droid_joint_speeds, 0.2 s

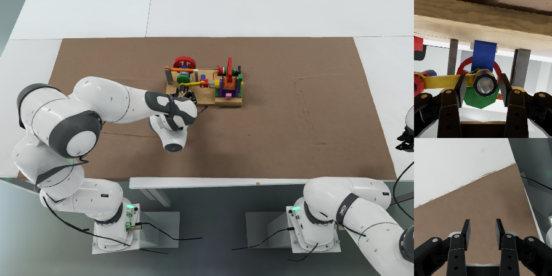R joints -3 -48 -47 -151 -36 110 90, 213 -716 143, 0 -2 -100, -91 41 -1, 38. L joints -11 8 -37 -145 132 122 16, 516 134 74, 96 -3 -27, -1 99 -14, 46. Camera -179 1 1049, 42 2 -91, 0 -100 -2

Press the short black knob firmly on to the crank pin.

[0.00, 0.00, 0.00, 0.00, 0.00, 0.00, 0.00, 0.57, 0.00, -0.01, -0.01, -0.01, 0.00, 0.00, 0.00, 0.47]
